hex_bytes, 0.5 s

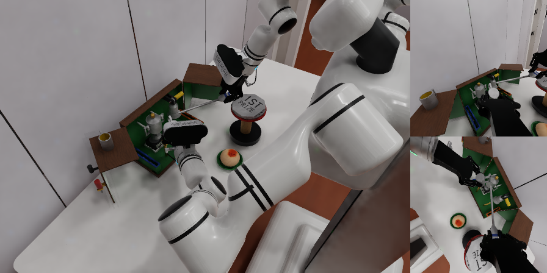R 62 651 731, -31 93 22, -42 -34 84, 24. L -92 676 617, -29 35 89, 96 14 25, 32. Camera 849, 0 76 66, 100 0 0

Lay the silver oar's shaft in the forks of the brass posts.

8247E180D7FD8087E4BEB82D82081B7C980B7F7A9B
